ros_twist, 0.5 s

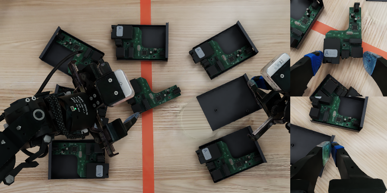R 289 -186 36, 53 48 -70, 67 -74 0, 0. L 264 31 29, 29 -63 -72, -91 -42 0, 59. Camera 152 -7 705, 17 1 -99, -1 -100 -1

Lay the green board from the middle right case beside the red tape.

right_twist: {linear: {x: 0.000, y: 0.000, z: 0.000}, angular: {x: 0.00, y: 0.00, z: 0.00}}
right_gripper: {position: 0.000}
left_twist: {linear: {x: 0.003, y: 0.005, z: -0.018}, angular: {x: 0.00, y: -0.01, z: 0.00}}
left_gripper: {position: 0.073}
